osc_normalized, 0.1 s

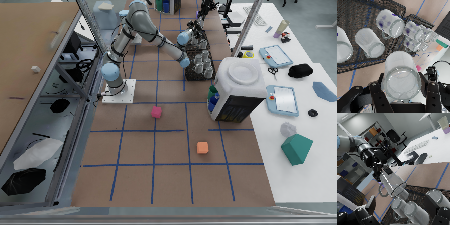R 663 118 250, 47 84 -26, 60 -52 -61, 87. L 719 279 222, -27 -74 -62, 42 -66 62, 61. Camera 432 -1123 1004, -2 48 -88, 100 0 -2

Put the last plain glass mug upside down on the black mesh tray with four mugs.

[0.000, -0.039, -0.004, -0.046, 0.008, -0.038, -0.99, 0.014, 0.006, -0.027, 0.106, -0.019, 0.020, 0.52]
